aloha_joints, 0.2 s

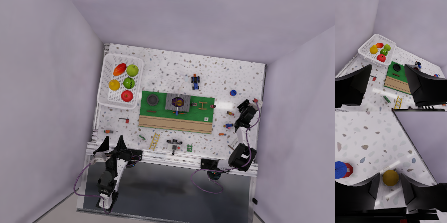R joints -17 108 53 19 10 7, 436 -464 25, 70 -40 -59, -49 -87 1, 52. L joints -11 10 54 -45 -24 -23, 137 332 336, 98 22 -2, 21 -90 38, 87. Camera 274 52 1429, 4 1 -100, 13 -99 -1
[-0.195, 0.171, 0.935, -0.788, -0.416, -0.401, 1.00, -0.297, 1.893, 0.920, 0.332, 0.169, 0.125, 0.60]

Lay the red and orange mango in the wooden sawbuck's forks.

[-0.195, 0.171, 0.935, -0.788, -0.416, -0.401, 1.00, -0.296, 1.839, 0.891, 0.293, 0.163, 0.134, 0.60]
